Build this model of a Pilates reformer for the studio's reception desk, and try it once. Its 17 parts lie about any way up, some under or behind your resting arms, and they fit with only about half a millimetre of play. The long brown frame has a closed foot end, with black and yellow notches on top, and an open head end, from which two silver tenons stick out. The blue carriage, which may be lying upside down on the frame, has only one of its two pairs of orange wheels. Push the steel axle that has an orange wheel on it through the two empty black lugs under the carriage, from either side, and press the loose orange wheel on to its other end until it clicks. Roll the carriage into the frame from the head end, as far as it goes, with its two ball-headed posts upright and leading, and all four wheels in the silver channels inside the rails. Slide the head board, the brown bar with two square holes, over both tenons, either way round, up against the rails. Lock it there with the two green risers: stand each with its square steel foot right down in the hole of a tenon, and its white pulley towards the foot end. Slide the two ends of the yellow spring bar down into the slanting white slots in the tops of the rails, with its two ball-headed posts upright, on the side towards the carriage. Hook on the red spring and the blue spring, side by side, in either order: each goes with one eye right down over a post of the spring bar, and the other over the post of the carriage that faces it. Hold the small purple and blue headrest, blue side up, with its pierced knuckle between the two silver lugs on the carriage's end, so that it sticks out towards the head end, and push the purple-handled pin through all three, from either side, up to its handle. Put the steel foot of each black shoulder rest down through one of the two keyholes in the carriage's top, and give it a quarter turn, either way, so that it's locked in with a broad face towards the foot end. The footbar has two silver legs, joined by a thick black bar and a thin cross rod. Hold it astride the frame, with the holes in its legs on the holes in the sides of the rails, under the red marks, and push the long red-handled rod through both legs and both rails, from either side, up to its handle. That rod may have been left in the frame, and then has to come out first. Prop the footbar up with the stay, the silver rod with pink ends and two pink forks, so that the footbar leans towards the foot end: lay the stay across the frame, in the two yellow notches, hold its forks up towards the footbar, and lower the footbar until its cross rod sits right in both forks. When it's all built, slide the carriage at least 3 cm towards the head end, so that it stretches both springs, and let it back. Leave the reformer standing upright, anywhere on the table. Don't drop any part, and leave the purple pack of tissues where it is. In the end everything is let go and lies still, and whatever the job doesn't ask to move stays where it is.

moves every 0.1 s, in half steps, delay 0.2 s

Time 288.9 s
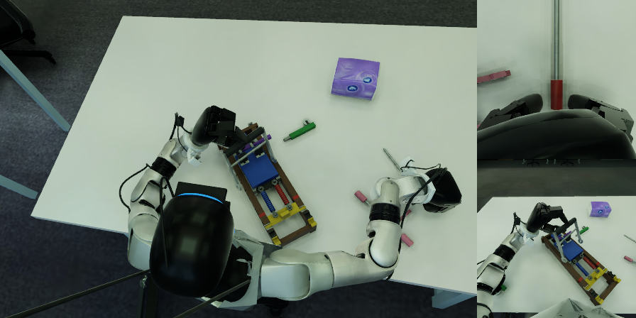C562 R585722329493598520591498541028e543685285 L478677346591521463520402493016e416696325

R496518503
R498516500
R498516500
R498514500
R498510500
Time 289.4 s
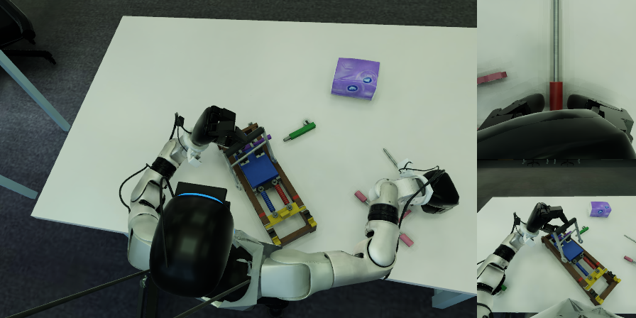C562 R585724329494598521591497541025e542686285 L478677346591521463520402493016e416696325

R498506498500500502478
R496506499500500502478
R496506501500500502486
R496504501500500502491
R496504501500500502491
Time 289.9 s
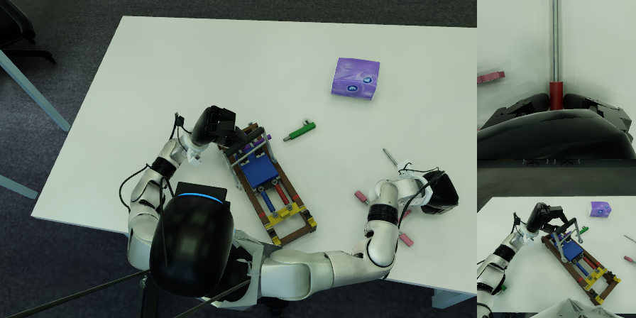C562 R585725329494598521591497541013e542687286 L478677346591521463520402493016e416696325

R496504501500500502491
R496504501
R496504501
R498504500
R498504500
R498504500
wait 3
R498478500 L513504481508506500490
R498456500 L525508463519514502490
R476456513502470500491 L550516423538526507490
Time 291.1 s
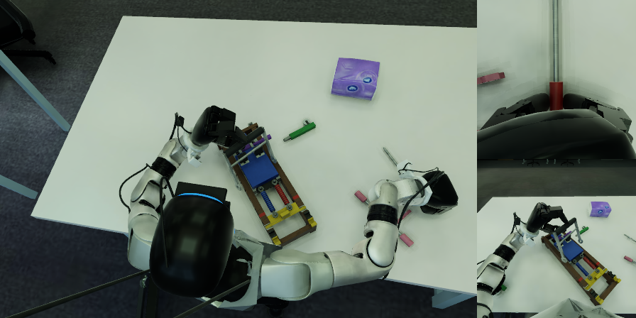C562 R585725330493597521591498541013e542687285 L478677346591521463520402493016e416696325

R461462522507446497491 L567522393551536511490
R439480534512426498491 L569522391553536510490
R433480545516420499491 L559522405549532511490
R438476549518420499491 L542520433534522510490
R438478549518420499491 L530516454524514508490
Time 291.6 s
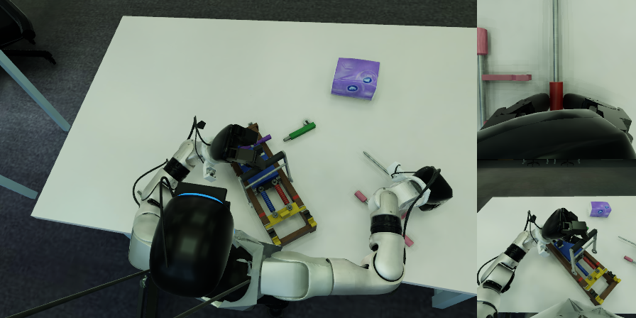C562 R577722331484597518575500566013e544684278 L489680328581537454519410461016e422697326

R441480544518422499491 L516512477511508504490
R441482540518422497491 L510508486507504503490
R444482537516422497491 L503506495
R444484535516422497491 L501504496
R445490533514422497491 L501504496
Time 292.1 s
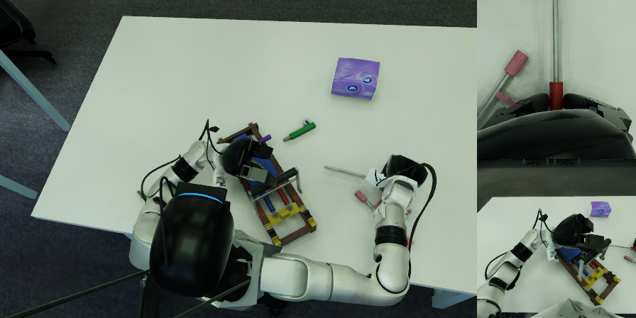C562 R561721340471595514520491598013e545683274 L493683320575546453518417447016e426697327

R443496529512422498491 L501504496
R451496522510432498491 L501504496
R458500516507442497491
R473502507504460497491
R485498507504472499491
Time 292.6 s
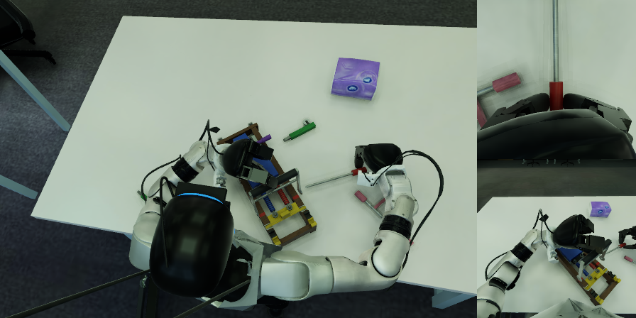C562 R548720347466594505467482593013e543685282 L493683320575546453518417447016e426697327

R494496503504486499491
R498492502504494499491
R502490502
R503488506
R505488505
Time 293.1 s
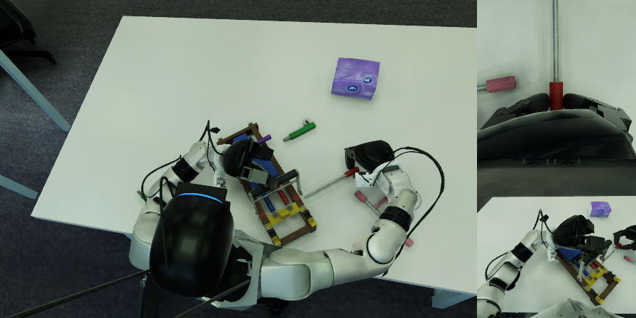C562 R545721347466594501455483587013e542686287 L493684320575546453518417447016e426697327

R505488505
R501490504
R501492504
R501492504
R500496502
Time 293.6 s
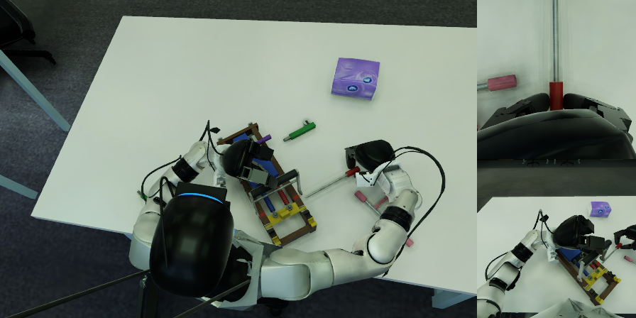C562 R546721347466594502455482587013e542685287 L493684320575546453518417447016e426697327

hold
hold
hold
hold
hold
